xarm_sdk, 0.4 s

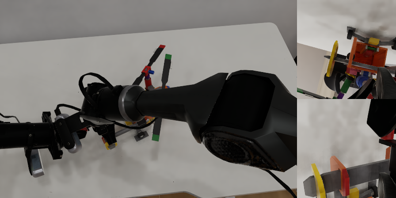R 337 112 107, 35 12 -93, 87 32 37, 13. L 314 169 87, 19 -85 -50, 91 34 -24, 11. Camera 19 24 718, 51 -6 -86, -11 -99 0
right.set_servo_cartesian([336.5, 112.0, 107.0, 158.5, 0.2, 110.1])
right.set_gripper_position(110)
left.set_servo_cartesian([314.2, 169.4, 87.3, -154.3, 56.6, 132.5])
left.set_gripper_position(91)

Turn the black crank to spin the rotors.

right.set_servo_cartesian([334.3, 113.1, 106.5, 158.6, 0.2, 110.5])
right.set_gripper_position(32)
left.set_servo_cartesian([305.1, 166.7, 94.2, -154.5, 56.7, 133.1])
left.set_gripper_position(0)
